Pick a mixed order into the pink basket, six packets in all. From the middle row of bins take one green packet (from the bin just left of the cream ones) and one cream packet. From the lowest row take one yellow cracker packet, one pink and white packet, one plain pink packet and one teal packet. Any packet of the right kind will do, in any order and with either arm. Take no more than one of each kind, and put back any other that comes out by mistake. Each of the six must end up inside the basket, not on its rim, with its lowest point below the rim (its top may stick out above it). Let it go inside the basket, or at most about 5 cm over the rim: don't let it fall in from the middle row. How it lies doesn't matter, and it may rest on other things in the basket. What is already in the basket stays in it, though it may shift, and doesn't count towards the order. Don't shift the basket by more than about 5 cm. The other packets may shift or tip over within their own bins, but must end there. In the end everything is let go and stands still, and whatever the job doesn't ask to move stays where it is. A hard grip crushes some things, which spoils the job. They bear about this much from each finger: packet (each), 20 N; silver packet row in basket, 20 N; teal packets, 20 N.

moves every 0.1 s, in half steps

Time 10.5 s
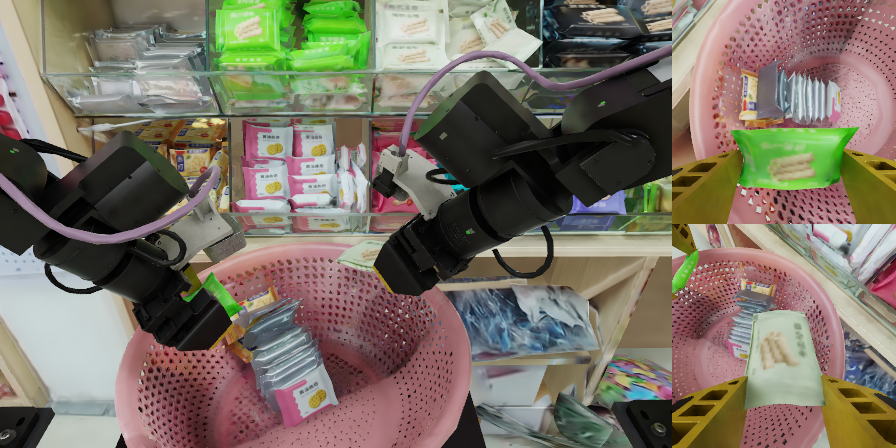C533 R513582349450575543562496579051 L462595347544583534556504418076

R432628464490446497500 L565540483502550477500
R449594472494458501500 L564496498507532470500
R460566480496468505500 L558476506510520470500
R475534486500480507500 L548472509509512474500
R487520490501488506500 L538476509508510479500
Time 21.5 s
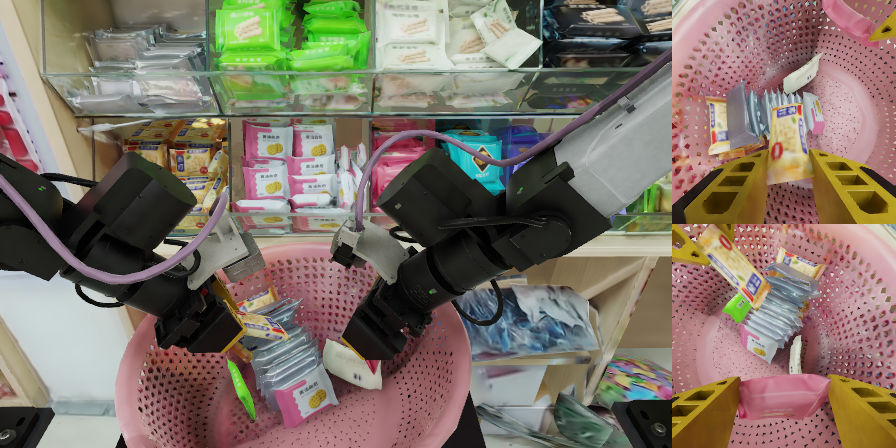C533 R505598345443577529542498591066 L469598346558576527542501409031

R509508494 L501502498
R508506496
hold
hold
R499496502
hold
R499496502
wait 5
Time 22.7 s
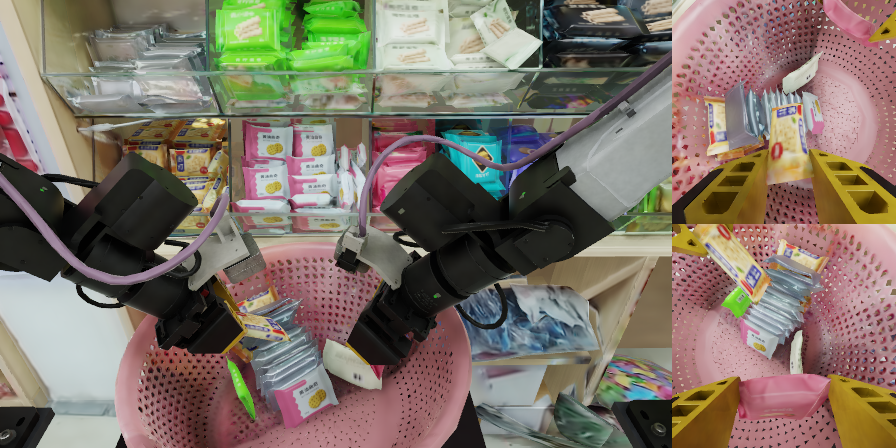C533 R506599345443578527542499591066 L470598346558577527541501409031

R500490500500500503514 L498494499500500500514
R500484500500500503511 L497488500500500500511
R502470501502500501505 L497474500500500500505
R506460502 L497462500
R522430511509500492500 L499424512508500506500
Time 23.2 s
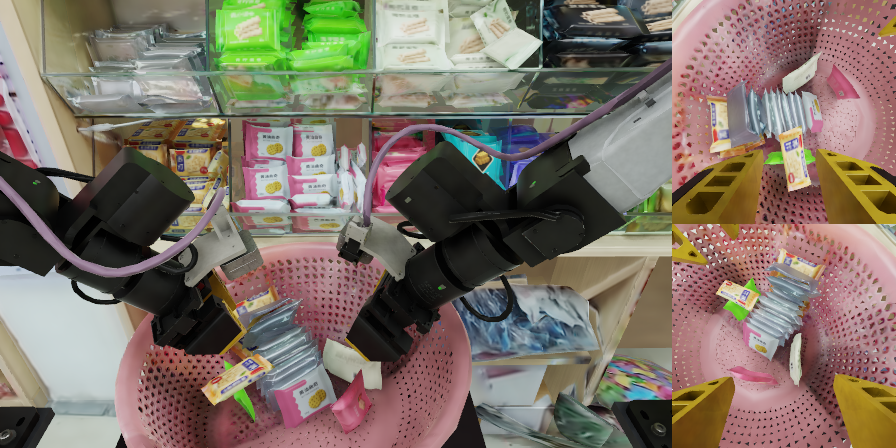C533 R506595345442577528542498591077 L469595345558577527541501409042

R534398521515500486500 L499394522514502511500
R567384545532498471500 L498380556535506536500
R599394564543496452500 L487386585551508563500
R638436583549494427500 L478432620554512595500
R660470589548492409500 L465478641549514621500
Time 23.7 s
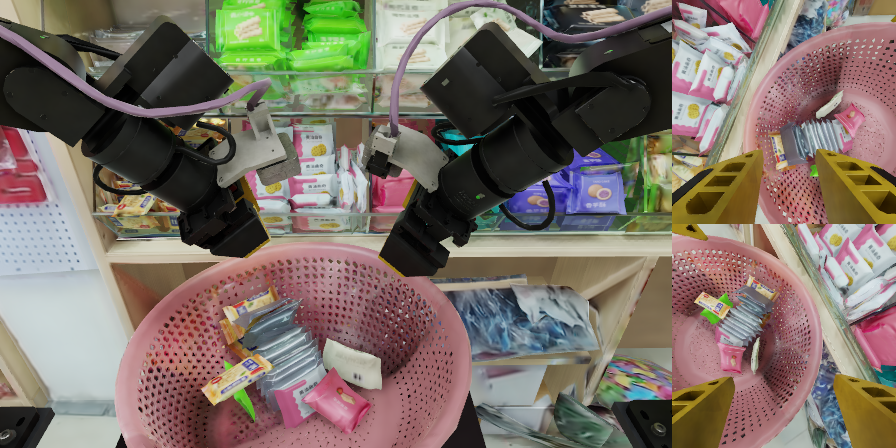C533 R518572356452576544539473588077 L478570360545578544533531411042

R667496597537488400500 L453520647532516621500
R666502601528484399500 L446534639515518611500
R648506603515480409500 L445526601503516582500
R629516598505478416500 L454514565499514559500
R592524574496480435500 L462506524497512538500
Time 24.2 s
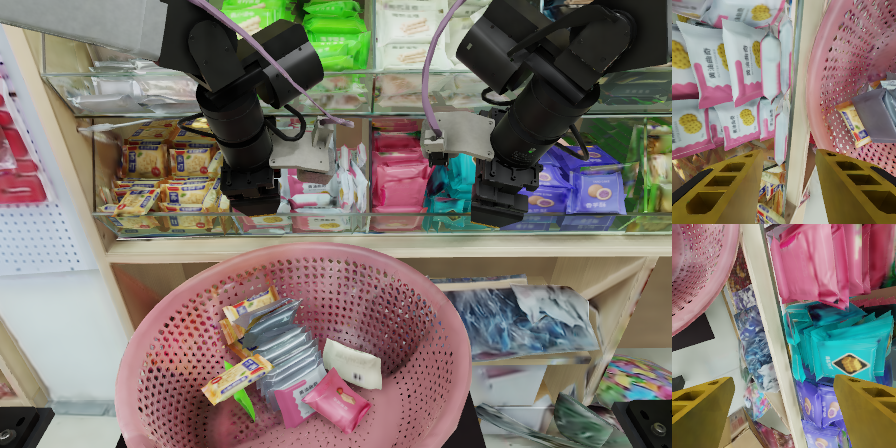C533 R546571379491583555514446583077 L475575384506587549504549413042

R563524549493482450500 L472500507498508523500
R532512521494484468500 L478500499498504516500
R512504507497488480500 L482498501499500512500
R507502500497494488500 L483498502500498510500
R506502499497496490500 L486498502501498508500
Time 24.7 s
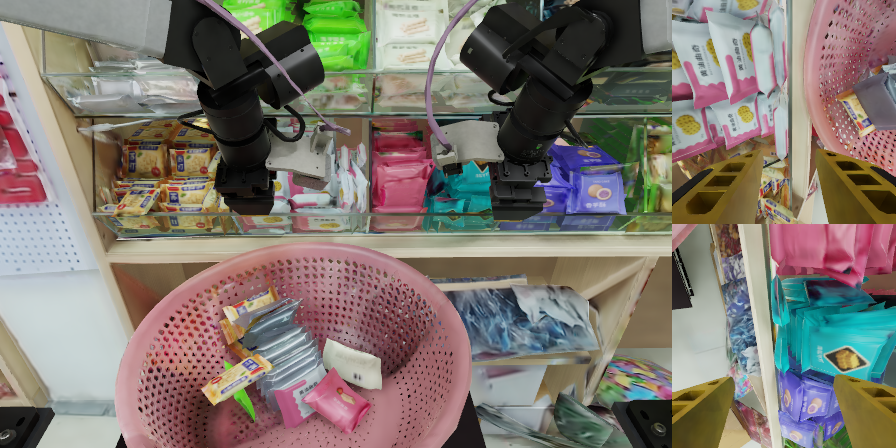C533 R552573383499585553501447585077 L473575384502588548498548412042

R506502499496498492500 L488498503500498507500
R504502498496500492500 L492500501501498506500
R503502500498502493500 L496500502
R503504500 L497502500
R506502499
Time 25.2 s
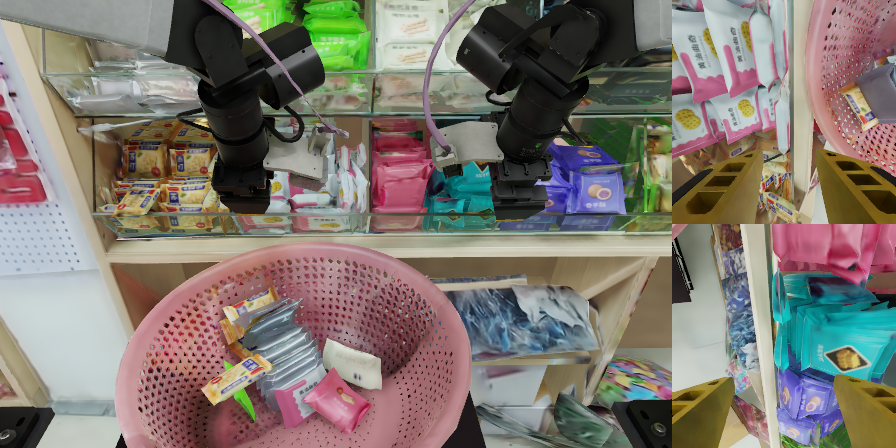C533 R552574383502585552498448585077 L472575384499587549497549413042

R503500500
hold
hold
hold
hold
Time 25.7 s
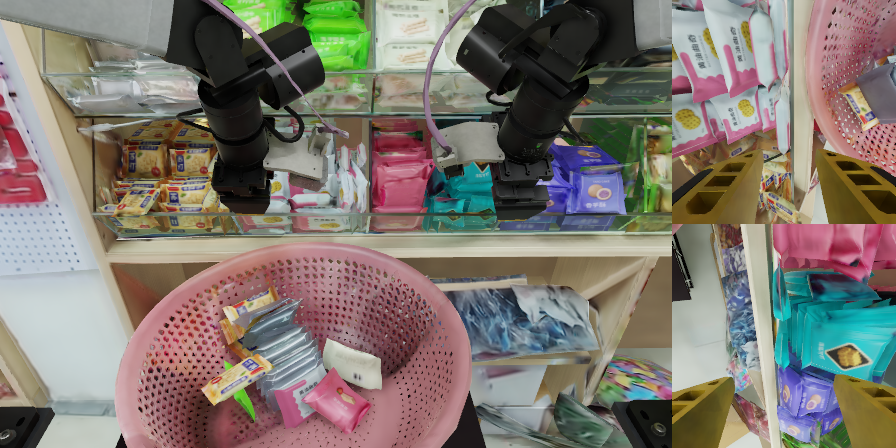C533 R553574383502585552499448585077 L472575385499587549497549413042

R498508503502500501460 L501506506501498498488
R497514508502500501460 L499512512504498498488
R497532518504500501470 L496526522508498499494
R498548523507498500490 L493540532513500500500
R499554522506498499495 L493544532510500500500
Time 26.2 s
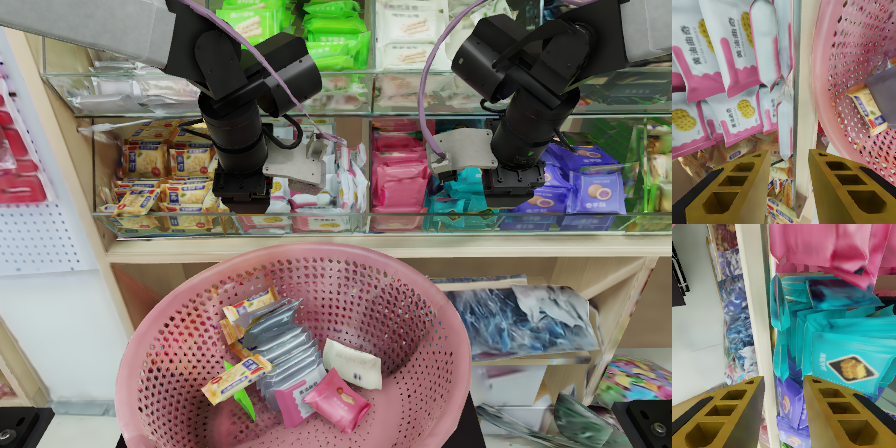C533 R552577385502584554499446584030 L470579387498586551498551414030

R500550523 L499540532510502500500
R499534524 L504528528508502499500
R500528520 L506524522507504498500
R502522511 L504516515
R502518504 L501512508
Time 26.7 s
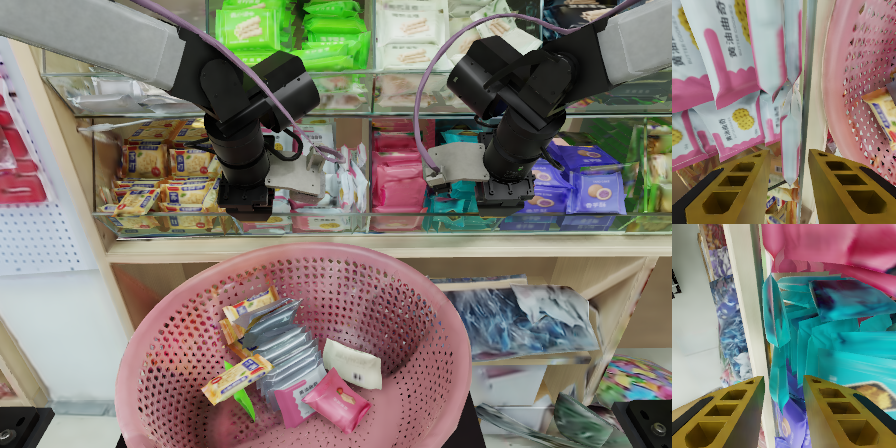C533 R551582389502583555500445583030 L470583391499584554499554416030

R503516500 L502508504
R505516496 L499508502
R505516496 L499510502
R506518495 L498510499
R505514496 L498508499
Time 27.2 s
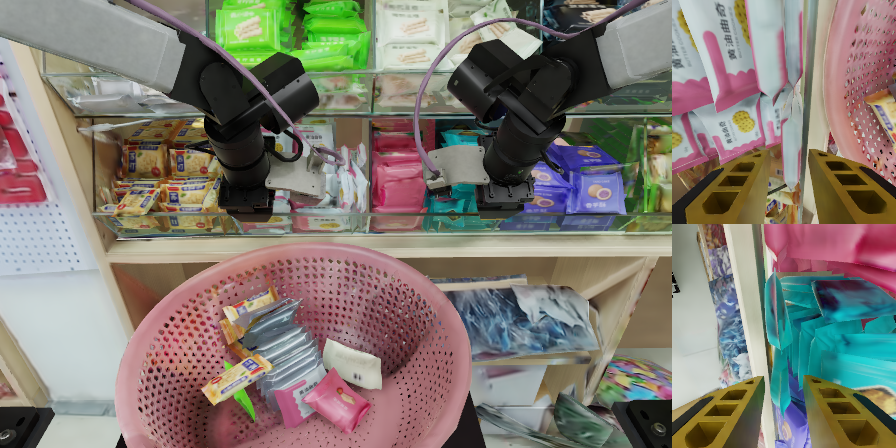C533 R552583389502583555499445583030 L471584391500584554498554416030

R502508497 L500504500
hold
hold
hold
hold
R498500499499500502495 L500500500499500502495
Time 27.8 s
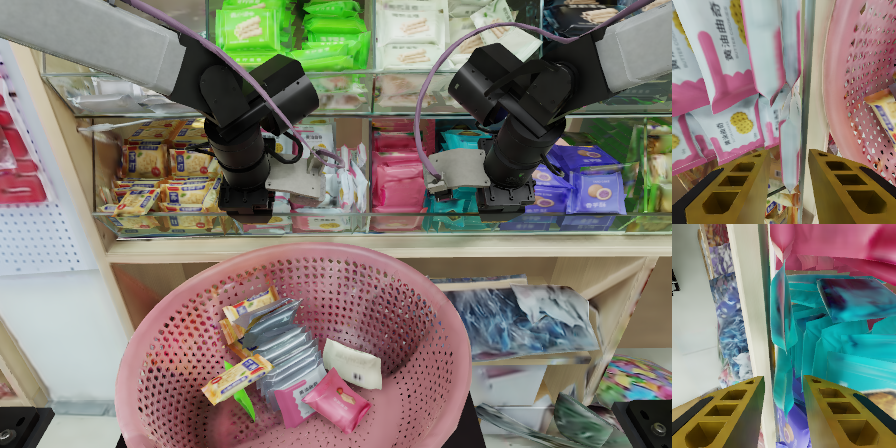C533 R552584389502583555498445583029 L471584391500584555497555416029

R498500499499500502495 L498500499499500502495
R500500500500500500495 L500500500500500500495
R500500500500500500495 L500498500500500500495
R500500500500500500495 L500496500500500500495
R500500500500500500495 L500496500500500500495
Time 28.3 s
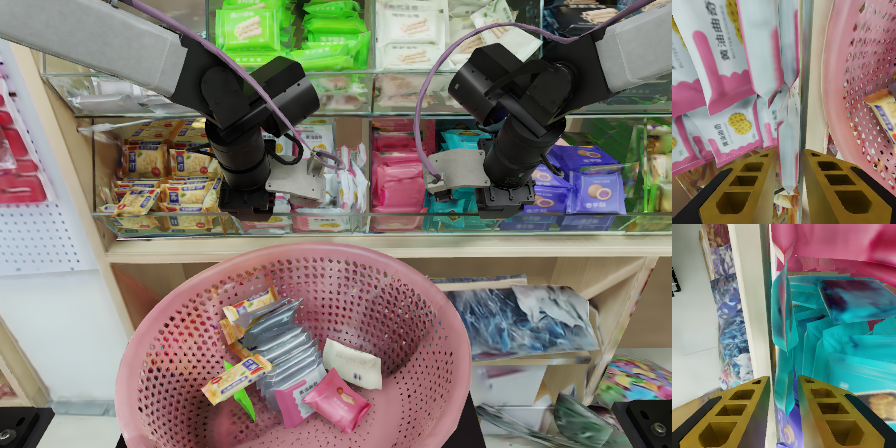C533 R552584389501583555498445583020 L471585391500584554497554416020

R500500500500500500495 L500496500500500500495
R500500500500500500495 L500496500500500500495
R500500500500500500495 L500498500500500500495
R500500500500500500495 L500498500500500500495
R501500498500500500495
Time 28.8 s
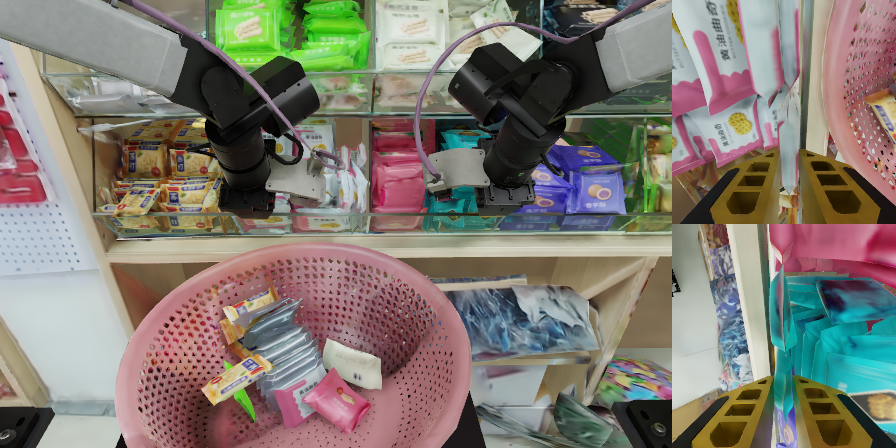C533 R552584389501583555498445583013 L471584391500584554497554416013

hold
hold
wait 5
R502488491 L500488493
R500478483 L498478486
R502446464 L500456470
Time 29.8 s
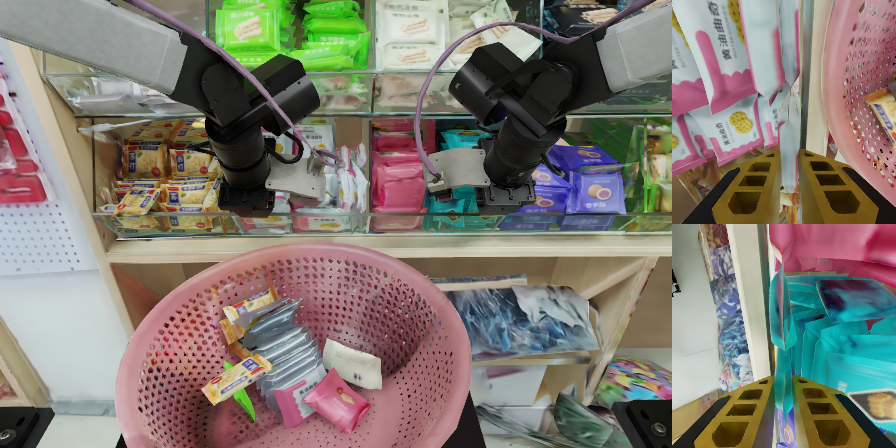C533 R552583388501583555499445583012 L471584391499584554497554416012

R503418445 L498434456
R480396420502502511500 L497414420502496481500
R458390402500504523500 L498404392502494464500
R422428397495510546500 L503440362493488430500
R394464404491518566500 L504488348478484406500
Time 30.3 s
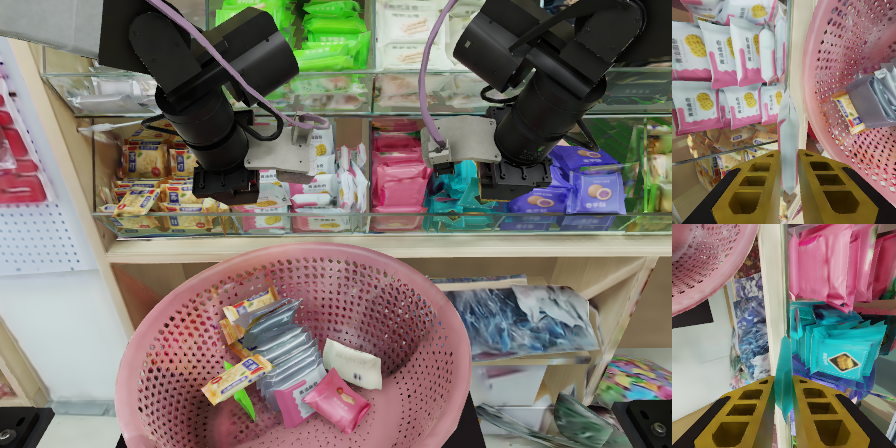C533 R543568372488582555503445583012 L469571374514583554507554416012

R376510412478522576500 L507550353460480400500
R365538417468524583500 L525572369448478399500
R363556423461524583500 L540578393445480409500
R357564428456524579500 L544574408447482418500
R360572433455522571500 L546546435457486433500
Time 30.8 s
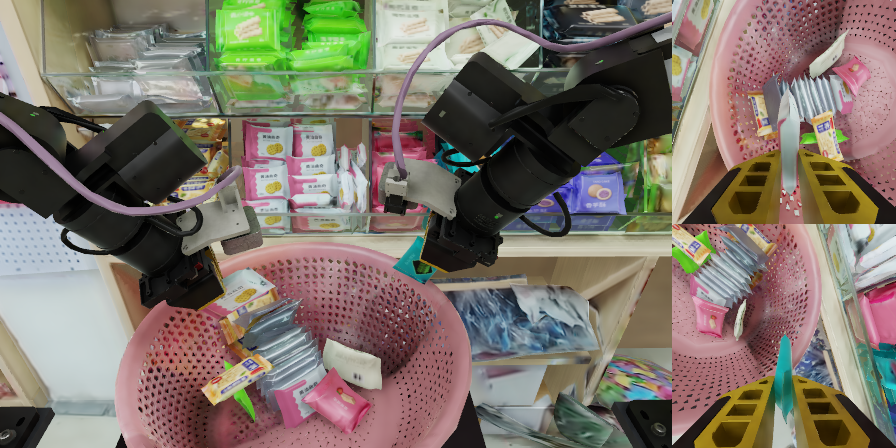C533 R523582353462584540530470591012 L464591350542584534537518409012

R367570438454520565500 L546520455469490444500
R389544455464516555500 L548488476482496457500
R408518469475514546500 L541478485492498467500
R432488487487510538500 L530478490498500476500
R448476496494506528500 L522484491499502482500
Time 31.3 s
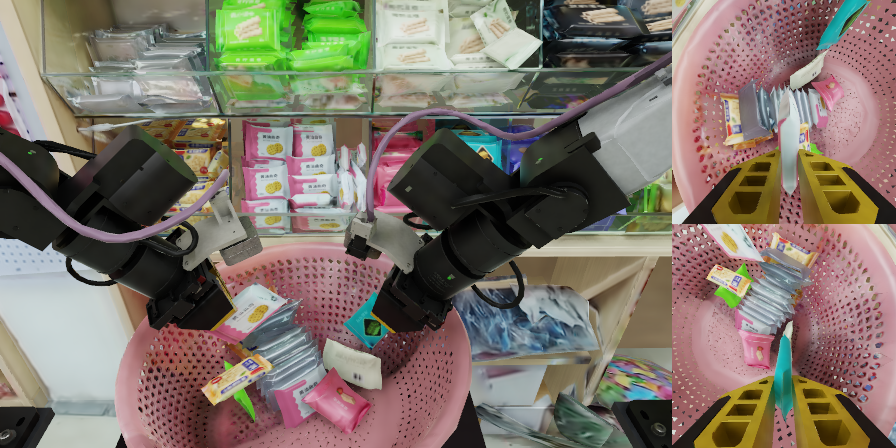C533 R510594345448581528541495591012 L468593347553580528543503410012

R464478501498504519500 L516488492499502484500
R473484500499502514500 L513490492500502487500
R477486500500500510500 L510490493500502490500
R478488499500500510500 L511490496500502493500
R483490500501500506500 L507494498
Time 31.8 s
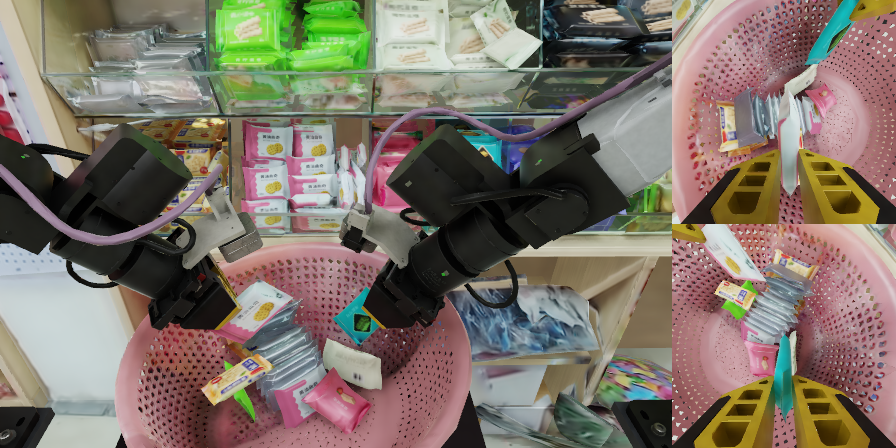C533 R507593346444578528543498590012 L469591346558577527542501409013

R486492499
R492492501
R492490504 L497504500
R492490504 L497504500
R493490502
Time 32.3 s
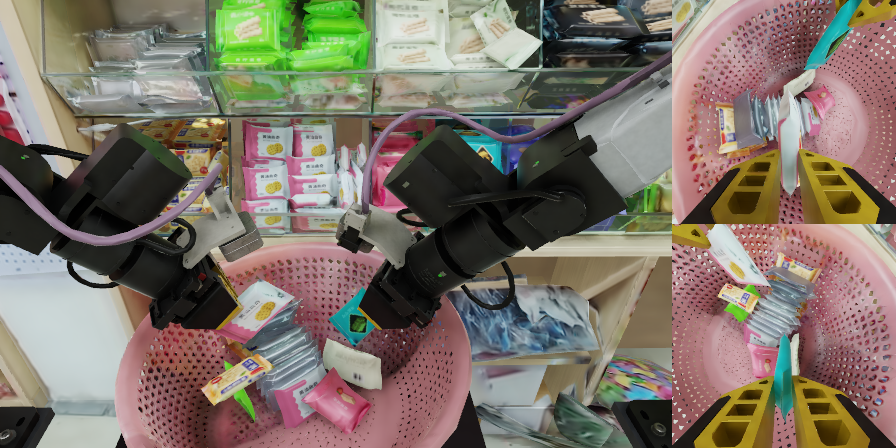C533 R506592345443577528543498590012 L470591346559576527542500409013

R496494502
hold
hold
hold
R504494498500500500525 L494496498500500500525
R510490497500500500525 L491490496500500500525
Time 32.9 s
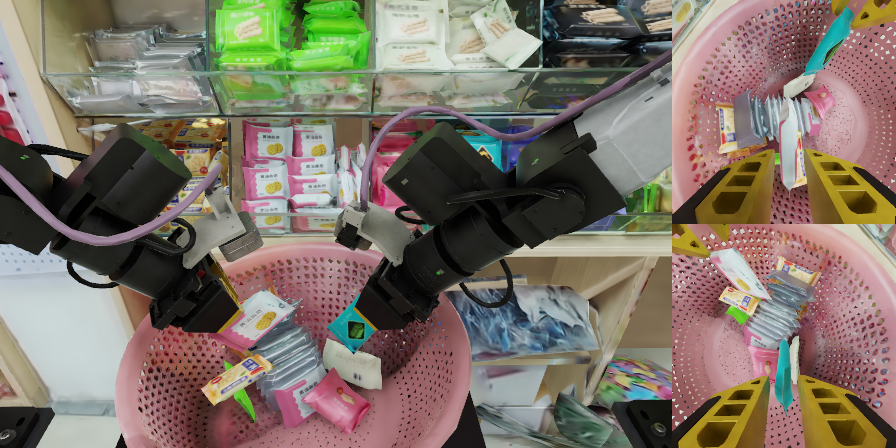C533 R506592345443577528543499590028 L470591346559576527542500409030

R519478492500500500514 L480478490500500500514
R530466487 L470470487
R552438477 L450452477
R570422470 L431438469497500508500
R572436471 L433442470496500509500
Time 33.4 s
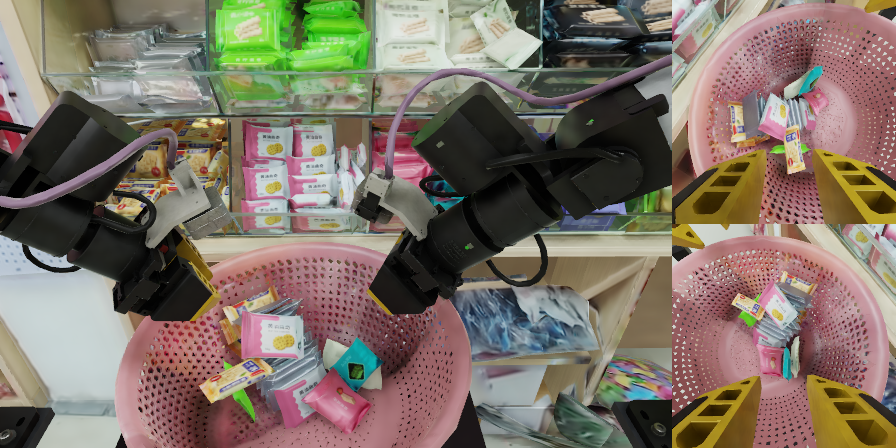C533 R510580342439574528542500591035 L463580343562573529542500409037

R568460476497502490500 L446452475494500511500
R550494487498502486500 L463484483495500514500
R535510493498502486500 L474504488494500515500
R524510498500502490500 L483506492494500511500
R517504500499502494500 L491498496498500506500
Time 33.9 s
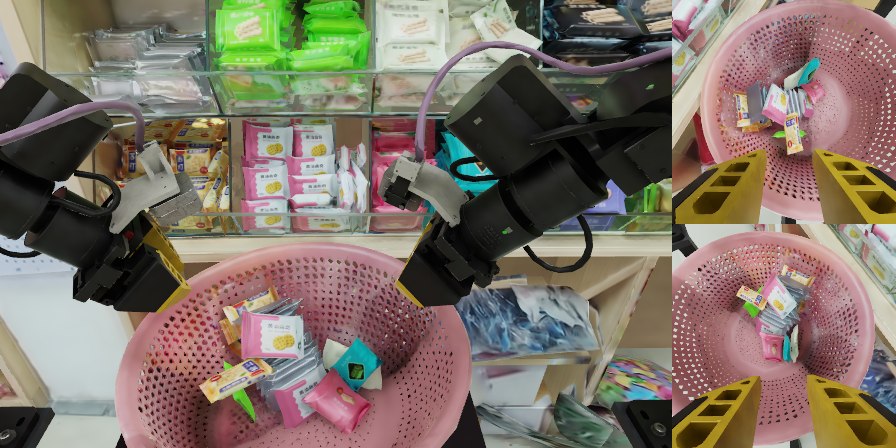C533 R516577340441576527541500591035 L458577341559576528542500409037

R512500501 L497494498
R512498501 L498492499
R509498502 L500490500
R506496502 L500492500
R503496502
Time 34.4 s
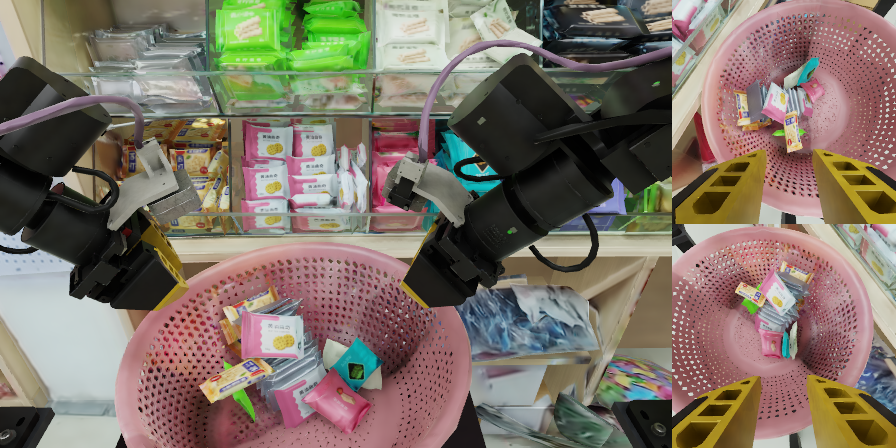C533 R517577339442577527542499591035 L458576340559576527541500409037

hold
hold
hold
hold
hold
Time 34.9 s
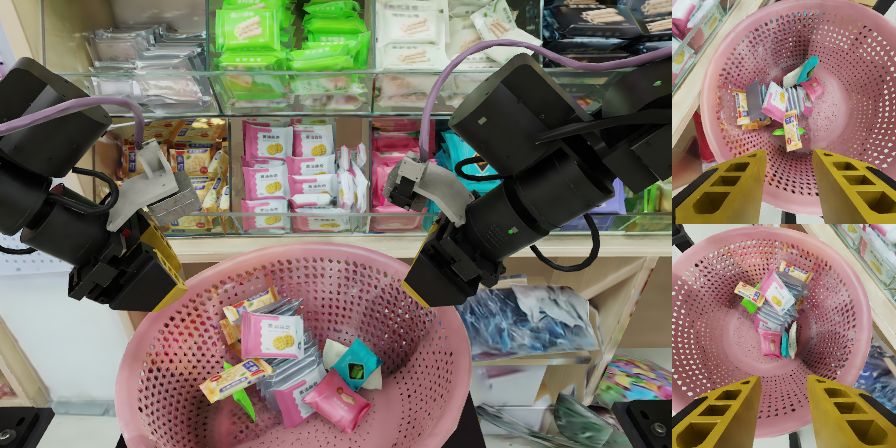C533 R517577340442577527542499591035 L458576340559577527541500409037

hold
hold
hold
hold
hold
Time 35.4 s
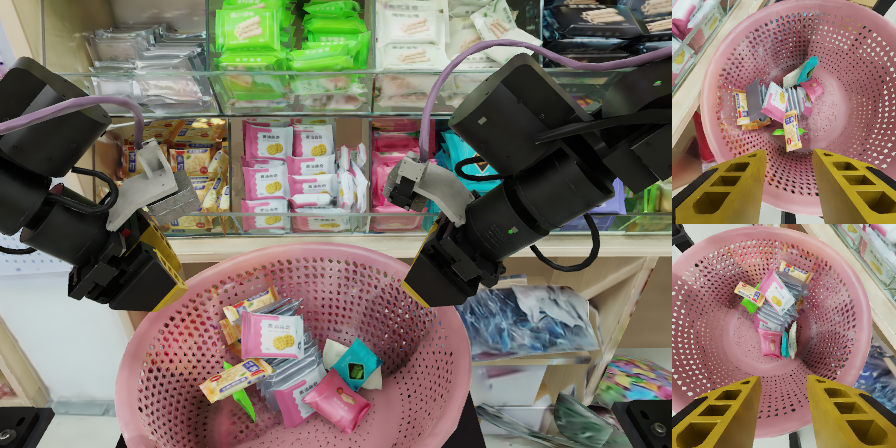C533 R517577340442577527542499591035 L458576340559576527541500409037

hold
hold
hold
hold
hold
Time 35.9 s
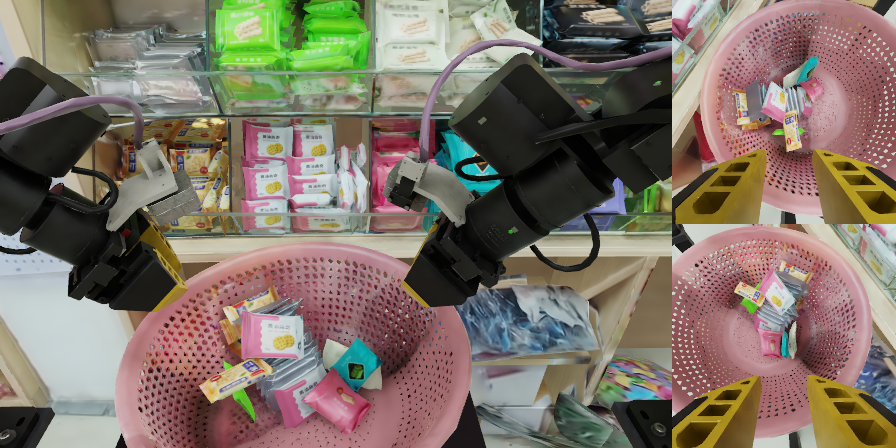C533 R517577340442577527542499591035 L458576340559576527541500409037

done
